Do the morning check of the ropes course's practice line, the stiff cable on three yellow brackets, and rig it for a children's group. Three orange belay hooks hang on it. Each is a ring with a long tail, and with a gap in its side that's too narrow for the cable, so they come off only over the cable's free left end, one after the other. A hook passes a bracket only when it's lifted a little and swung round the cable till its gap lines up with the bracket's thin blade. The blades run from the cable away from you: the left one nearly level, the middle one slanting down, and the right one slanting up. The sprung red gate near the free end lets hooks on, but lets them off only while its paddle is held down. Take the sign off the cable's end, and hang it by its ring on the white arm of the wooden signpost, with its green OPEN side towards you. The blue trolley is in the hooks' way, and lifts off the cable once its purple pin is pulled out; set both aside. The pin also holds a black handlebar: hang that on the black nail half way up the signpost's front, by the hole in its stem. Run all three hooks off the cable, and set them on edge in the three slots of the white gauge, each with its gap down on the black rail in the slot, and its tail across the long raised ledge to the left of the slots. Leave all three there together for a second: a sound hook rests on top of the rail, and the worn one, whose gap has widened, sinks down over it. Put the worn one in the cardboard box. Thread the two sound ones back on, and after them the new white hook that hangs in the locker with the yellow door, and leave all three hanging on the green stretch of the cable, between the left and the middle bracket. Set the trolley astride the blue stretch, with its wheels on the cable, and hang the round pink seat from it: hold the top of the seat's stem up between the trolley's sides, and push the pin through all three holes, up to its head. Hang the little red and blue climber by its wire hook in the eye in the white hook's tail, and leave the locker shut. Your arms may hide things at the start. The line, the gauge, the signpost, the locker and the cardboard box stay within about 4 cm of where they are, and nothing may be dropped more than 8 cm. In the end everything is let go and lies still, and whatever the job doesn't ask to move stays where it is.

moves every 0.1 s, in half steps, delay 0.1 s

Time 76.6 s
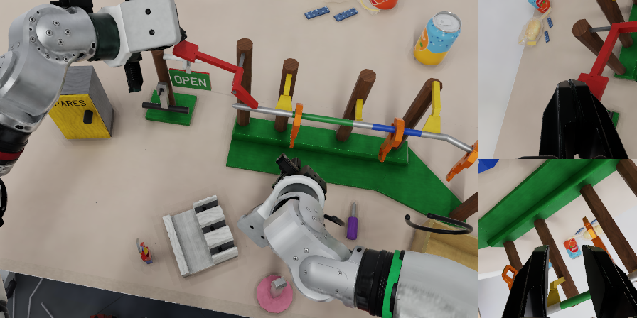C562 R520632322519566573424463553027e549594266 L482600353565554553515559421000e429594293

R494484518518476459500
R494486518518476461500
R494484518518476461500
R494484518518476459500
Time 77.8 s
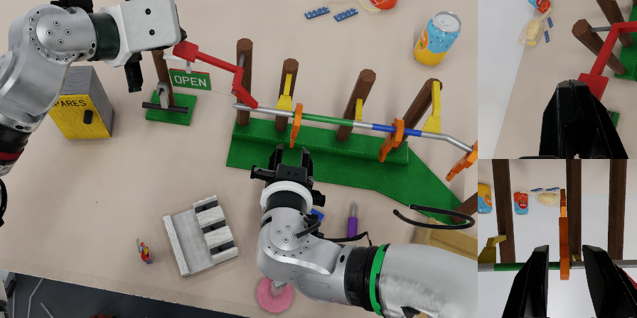C562 R517628327518539591402500519027e546591268 L482600353565554553515559421000e429594293

R501496504
R501496504
hold
hold
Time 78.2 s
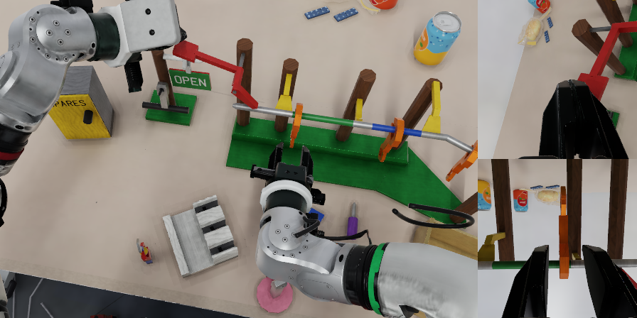C562 R517627327518537591402501519027e546591268 L482600353565554553515559421000e429594293

hold
hold
R501506516
R504510530
R508512535500498500500
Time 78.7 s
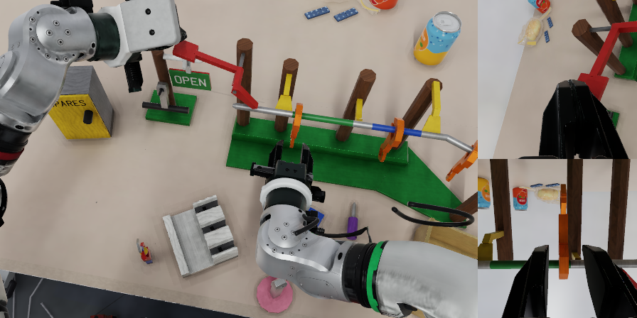C562 R517628330518536591402502518027e545591269 L482600353565554553515559421000e429594293

R511512530
R507510521
R504510518
R503508516
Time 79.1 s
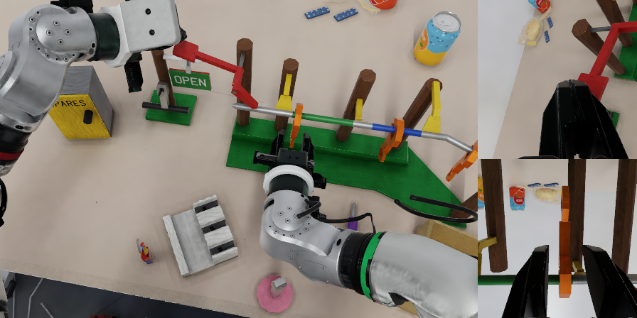C562 R518629334517536592402502517027e544592270 L482600353565554553515559421000e429594293

R505508515
R505508515
R506508517
R503506514
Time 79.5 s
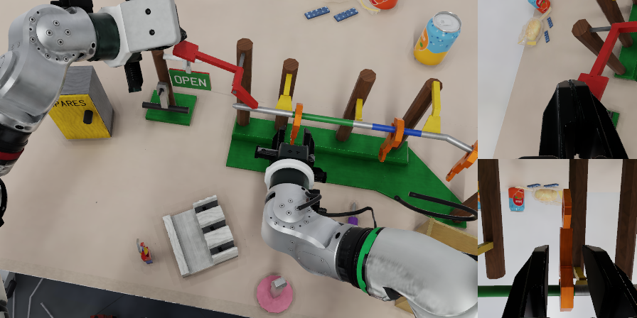C562 R518630337517536592402502517027e544593271 L482600353565554553515559421000e429594293

R504504507
R503502503
hold
hold
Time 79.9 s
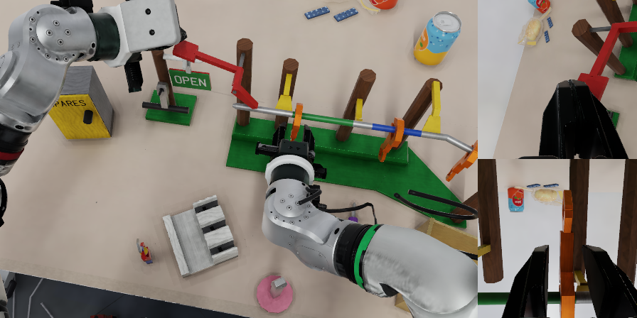C562 R519630338517536592402502518027e543593271 L482600353565554553515559421000e429594293

hold
hold
R500502500500500502473 L498516500
R500500500500500502473 L498534500
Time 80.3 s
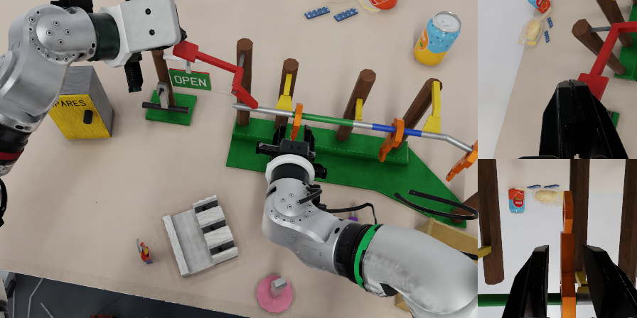C562 R519631338517537591402501518014e543594271 L482601353565555553515559421000e429595293

R502492500512502499487 L496546501
R504486499522504497492 L492544502
R502486500532502495492 L492544502
R500490500535500492492 L494546501
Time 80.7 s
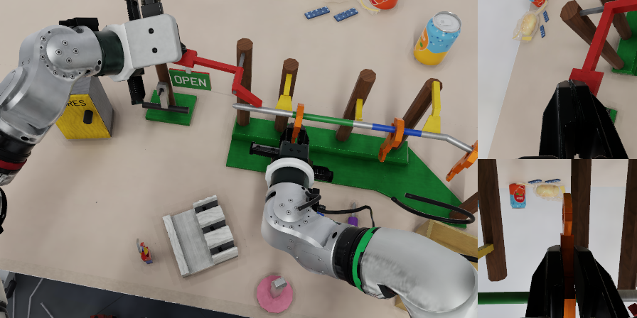C562 R519630337519528594402500520009e543596272 L481609353565555553514559421000e427599292

R494492501525498494492 L498544500
R486494501514498497492 L502538500
R482498500 L502532500
R485498499 L502520500
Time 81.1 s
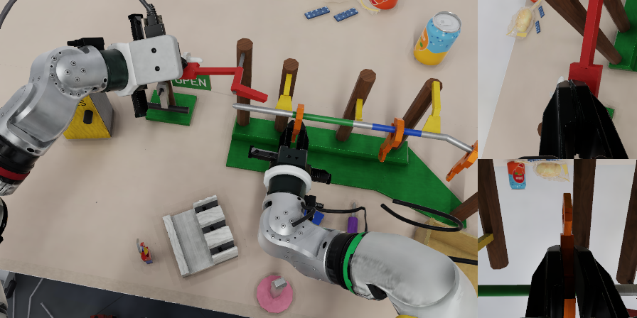C562 R519629338521518596402500521009e542599273 L481616353565554553515560421000e426602291

R480498500 L502512498
R476498501 L502508498
R474498502 L502508498
R472498502 L500508498
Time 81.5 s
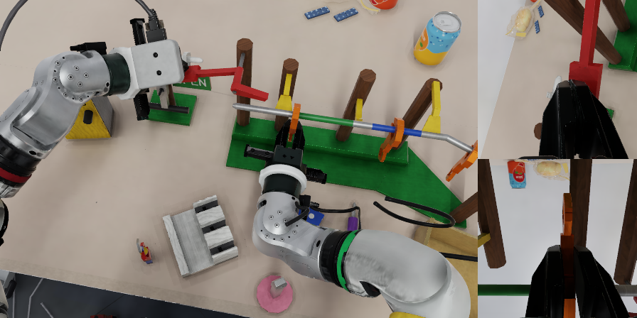C562 R517629338522517596402500522009e540600274 L481616353565554554515560421000e425603291

R470498503 L502508498
R470498503 L502506498
R478498501
R484498500
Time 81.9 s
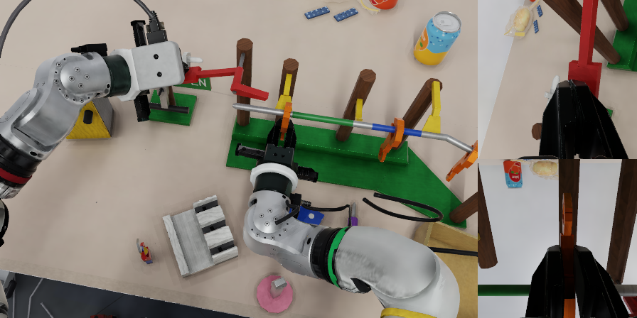C562 R514629339521517596402500522009e539600275 L481617353565554553515560421000e425603291

R487498499
R487498499
R487498499
R489498498
R489498498
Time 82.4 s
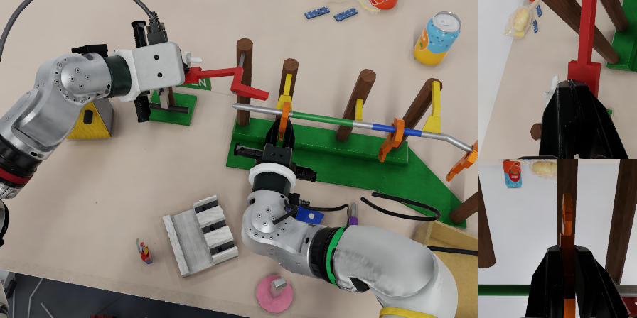C562 R514629339521517596402500521009e537600276 L481617353565554553515560421000e425603291

R489498498
R492498500
R492498500
R492498500
R492498500
R492498500
R492498500
R492498500
R492498500
R479498505
R466500512
R451500511490496502492
R459500509480500502492
R464502504466504505492
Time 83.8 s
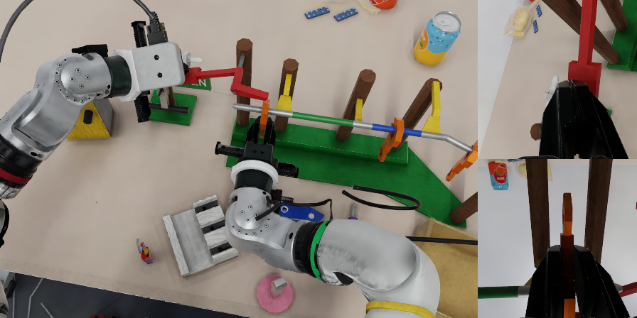C562 R504629340516524596401500516009e533599278 L481617353565554553515560421000e425603291

R467506501457506507492
R462508502460506507492
R454508504468506505492
R459506493473506506492
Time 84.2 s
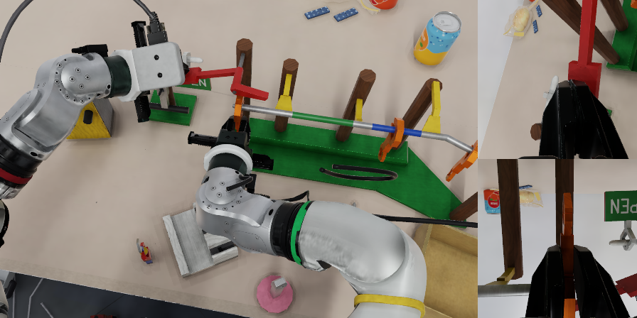C562 R494630340514542590401501515009e528595279 L481617353565554553515560421000e425603291

R471500482473508506492
R488500464465510508492
R489502449459508509492
R498508445456512514492
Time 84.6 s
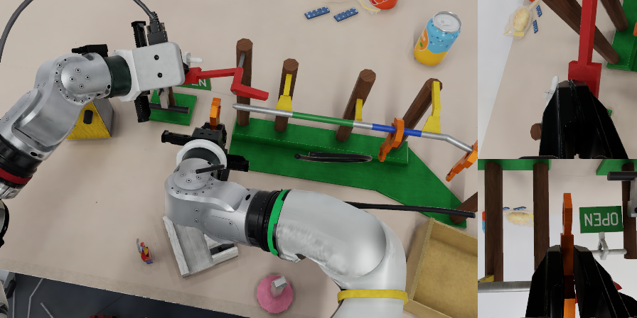C562 R488630334513561578401500517009e525592280 L481617353565554553515560421000e425603291

R501510447456518516492
R502516452462524521492
R501518457466528522492
R499522459469530525492
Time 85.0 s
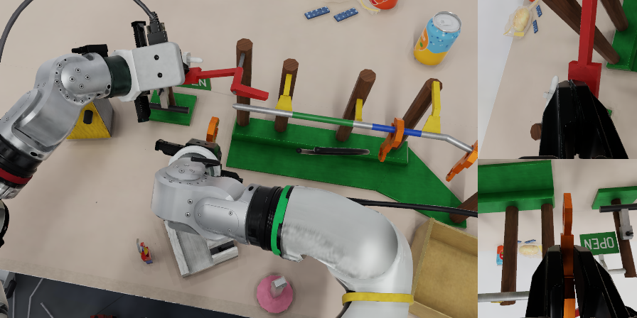C562 R487632326513576563404495526009e525590280 L481617353565554553515560421000e425603291

R502524461467532526492e500494498
R502524463467532526492e500490498
R502524463469532525492
R504528460466534524492
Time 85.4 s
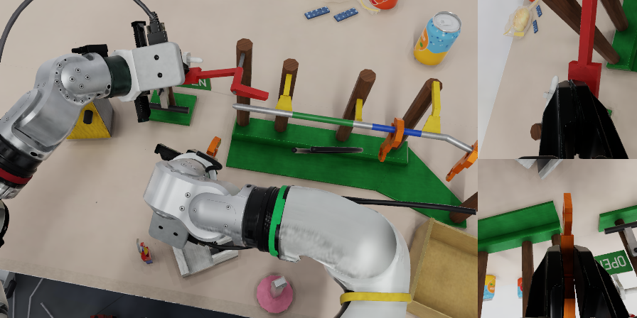C562 R486635320510588546410488543009e525590280 L481617353565554553515560421000e425603291

R502526461469534525492
R502524461469534525492e506500499
R500522461469532525492e508498498
R502524461466534524492
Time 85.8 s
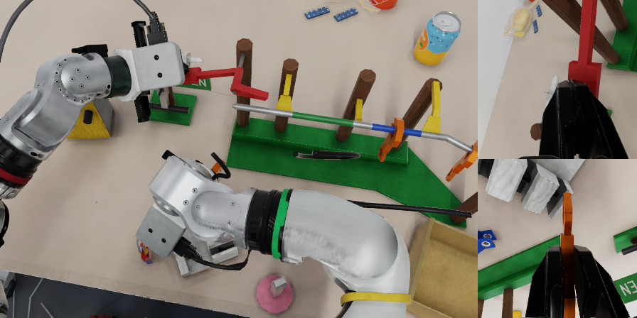C562 R485639313503596529421484560009e526592280 L481617353565554553515560421000e425603291

R502526461466534524492
R500524461466532524492
R498520464469532525492
R496520462469532525492e518512496
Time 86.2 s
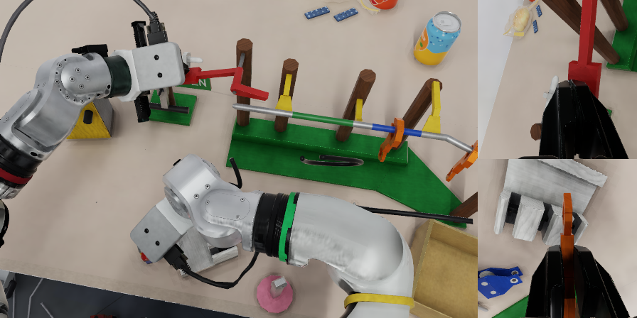C562 R484644306492599510437487576009e528595280 L481617353565554553515560421000e425603291

R498518462469532525492e519512494
R498520462468530521492
R499518467471526519492
R498512474479522517492
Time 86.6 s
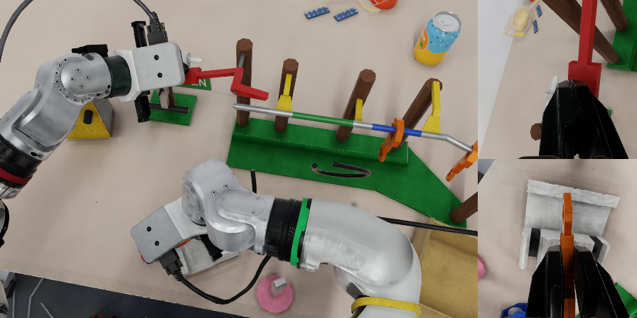C562 R484648301481598497449493586009e530597279 L481617353565554553515560421000e425603291

R500506484486514511492
R501506485488512509492
R501506485488512509492
R500508484484514510492
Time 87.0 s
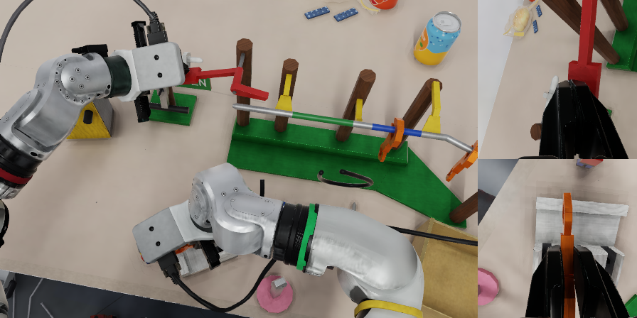C562 R483649298475597493456495590009e532600278 L481617353565554553515560421000e425603291

R500508484484514510492
R500508484484514510492
R504506489489512506492
R505502495493506504492
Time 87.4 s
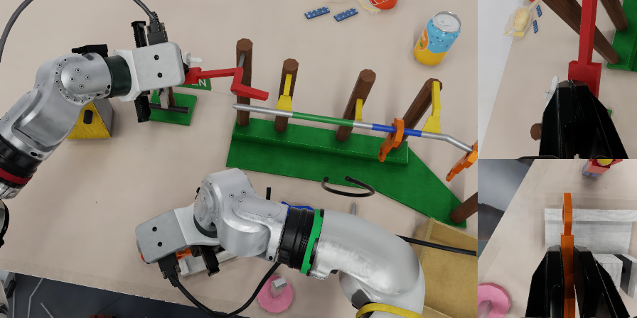C562 R483651296470595488462499592009e533602278 L481617353565554553515560421000e425603291

R503500497
R503500497
R503500497
R503500497
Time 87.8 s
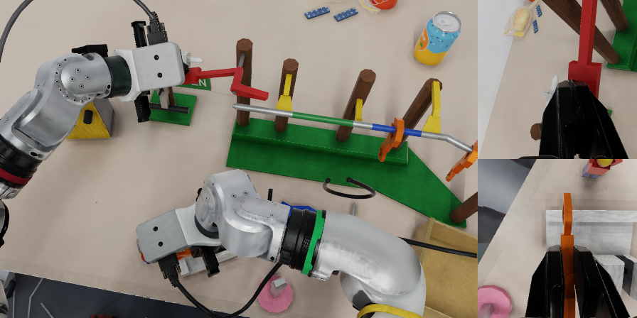C562 R483650296469594487462500592009e533603277 L481617353565554553515560421000e425603291

R503502497
hold
hold
hold
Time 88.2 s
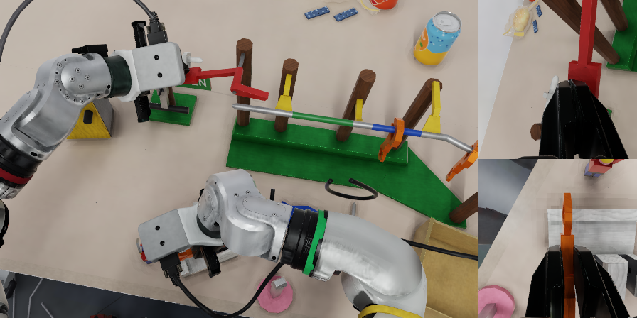C562 R483651295469594487462501593009e534603277 L481617353565554553515560421000e425603291

hold
R502508498
R502516498
R502522500
R502526500
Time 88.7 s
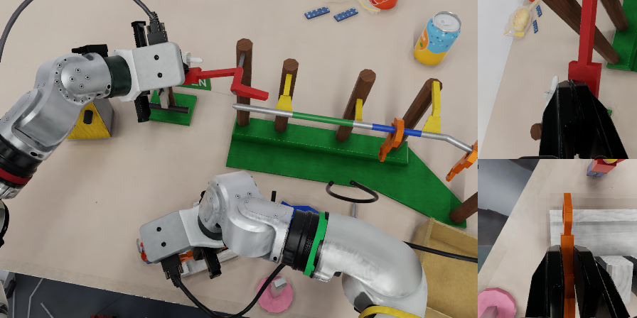C562 R483652295468594485463502593009e534604277 L481617353565554553515560421000e425603291

R500528502
R500530500
R500520500
R500510500
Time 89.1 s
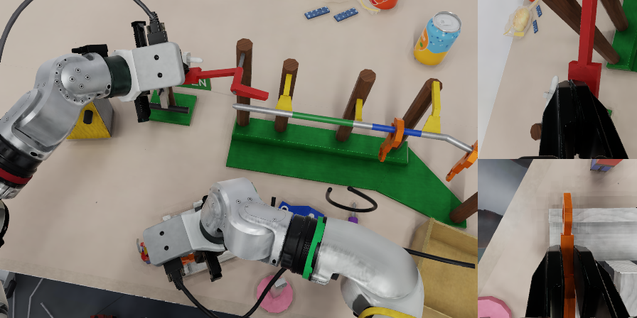C562 R483657295468594486463501593009e534606277 L481617353565554553515560421000e425603291

R500504500502498498518
R500504500502498498518
R500504500502498500514
hold
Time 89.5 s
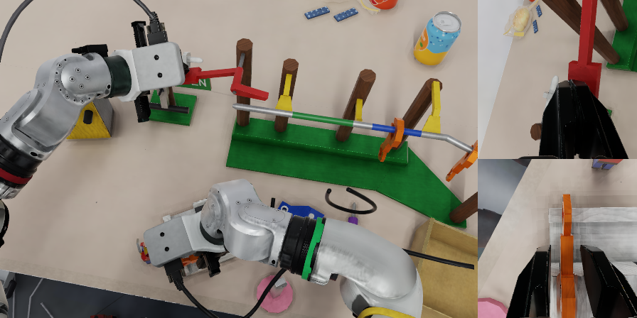C562 R483657295468594486463501593025e534607277 L481617353565554553515560421000e425603291

hold
hold
hold
R500472500
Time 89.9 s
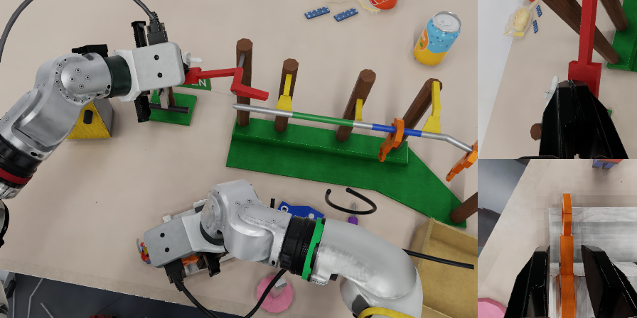C562 R483657295468594486463501593025e534606277 L481617353565554553515560421000e425603291

R502442500502500498500
R520432508510494492500
R537442512517490484500
R553462517524484478500
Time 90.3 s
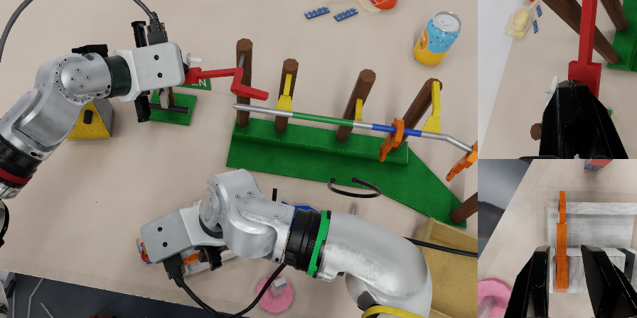C562 R487648297473596491460497592025e535600276 L481617353565554553515560421000e425603291

R558476520529480475500
R562484521531480475500
R560484524531480475500
R560484524531480473500
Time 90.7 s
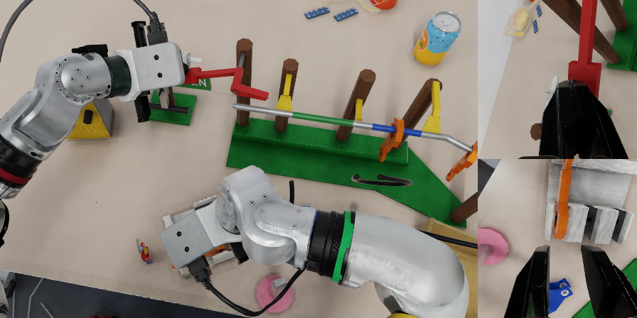C562 R497643300488599507449488585025e540593274 L481617353565554553515560421000e425603291

R561484526531480473500
R561484526531480473500
R561484526531478473500
R561484526531478473500
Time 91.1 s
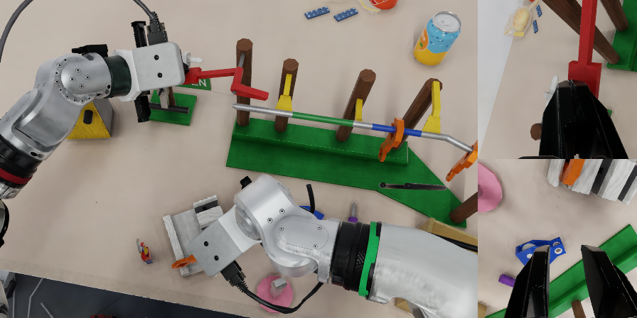C562 R508640305503596526435482573025e545588268 L481617353565554553515560421000e425603291

R561484526531478473500
R561484526533480472500
R561484526533480472500
R561482526533480472500
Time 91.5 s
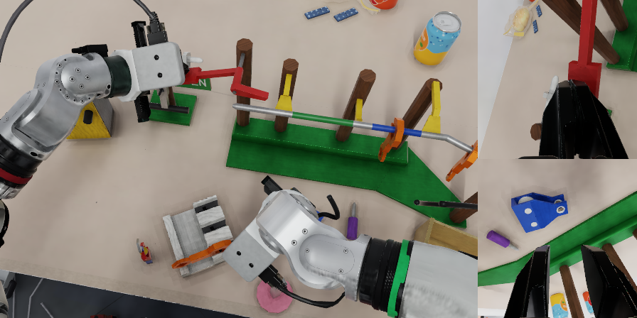C562 R519637308513588545423480561025e550586262 L481617353565554553515560421000e425603291

R559482528531478473500
R559482528531478473500
R559482526531478473500
R561482526533478472500
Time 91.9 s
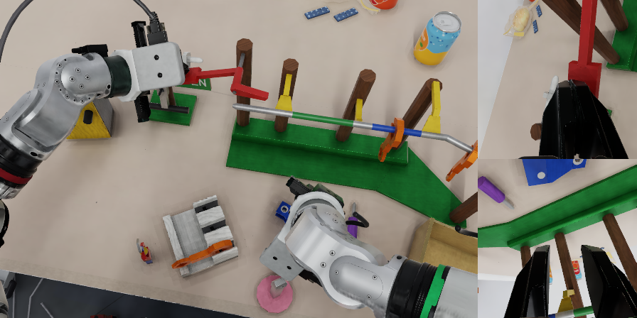C562 R528634312518577561415482549025e553585256 L481617353565554553515560421000e425603291

R560484524533478472500
R560486524530480471500
R560484524530480471500
R543488517520488479500
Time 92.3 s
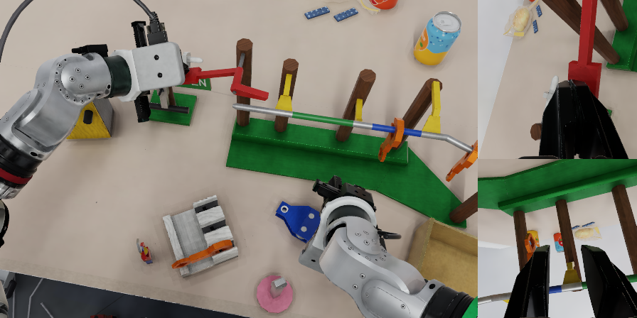C562 R537631316520561577407487534025e557586249 L481617353565554553515560421000e425603291

R540490516518488482500
R534490517517488484500
R544490515519490484500
R529492510514494489500
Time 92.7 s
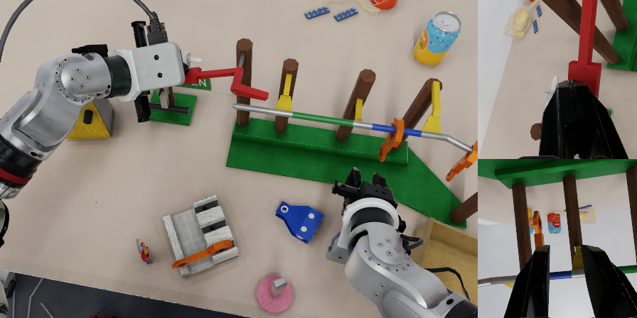C562 R543629318519551584404493526025e558587246 L481617353565554553515560421000e425603291

R526494509512496489500
R524492509510496492500
R528494508510496492500
R526494507510498492500
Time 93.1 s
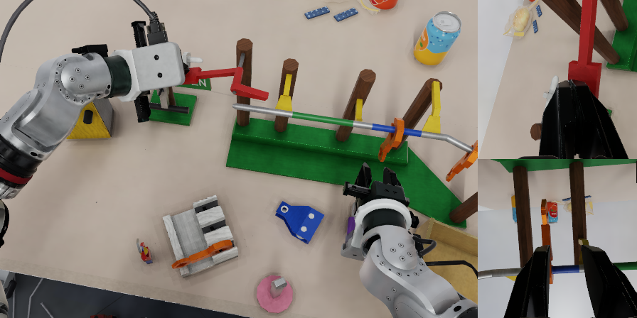C562 R546628320518544588402496522025e558587244 L481617353565554553515560421000e425603291

R524494507510498492500
R524492507510498492500
R524494507508498492500
R519496504507498494500
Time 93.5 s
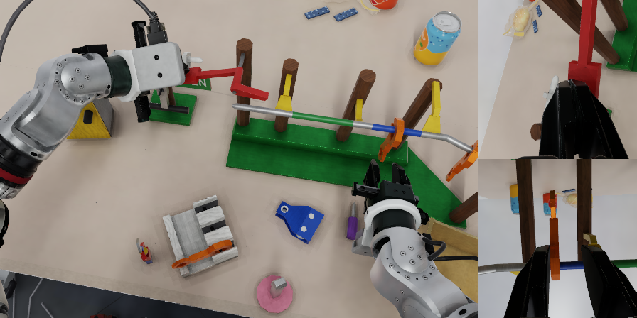C562 R548627321517539591402499518025e558588243 L481617353565554553515560421000e425603291

R515498503
R510498500
R510498500
R508500500
